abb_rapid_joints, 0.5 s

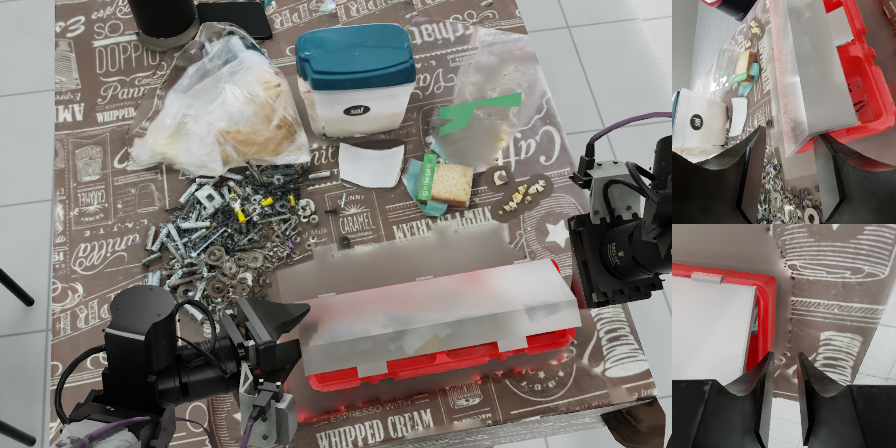R joints -13 99 66 -45 -18 -25, 315 -265 57, 25 27 -93, 25 -95 -20, 18. L joints -10 74 14 30 58 77, 261 58 92, 31 -91 -27, -66 0 -75, 38. Camera -1 -1 868, 45 3 -89, 1 -100 -2
T_ROB_R: MoveAbsJ [-13.2,99.2,65.8,-45.3,-18.4,-24.6], vmax, fine, tool0;
T_ROB_R: g_MoveTo 18.4;
T_ROB_L: MoveAbsJ [-9.7,74.1,14.0,30.2,57.8,77.4], vmax, fine, tool0;
T_ROB_L: g_MoveTo 38.3;

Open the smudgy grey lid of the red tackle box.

T_ROB_R: MoveAbsJ [-13.3,99.9,66.5,-46.1,-17.0,-25.0], vmax, fine, tool0;
T_ROB_R: g_MoveTo 19.9;
T_ROB_L: MoveAbsJ [-10.7,74.9,13.5,32.5,56.5,75.8], vmax, fine, tool0;
T_ROB_L: g_MoveTo 37.7;
